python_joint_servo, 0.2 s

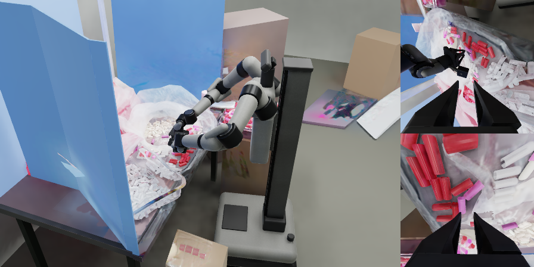R joints -39 26 -65 -98 -37 74 -77, 431 -97 44, -1 -12 -99, 98 -22 1, 25. L joints -53 63 -70 -107 -55 -34 -3, 393 81 178, 20 -73 -66, 0 67 -74, 30. Camera 78 1514 1246, 12 -82 -56, -99 -14 0
right.servo_j([-0.679, 0.452, -1.137, -1.711, -0.648, 1.283, -1.335])
right.gripper.move(0.025)
left.servo_j([-0.920, 1.098, -1.213, -1.865, -0.954, -0.596, -0.058])
left.gripper.move(0.030)

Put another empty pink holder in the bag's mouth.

right.servo_j([-0.676, 0.454, -1.141, -1.720, -0.647, 1.290, -1.335])
right.gripper.move(0.026)
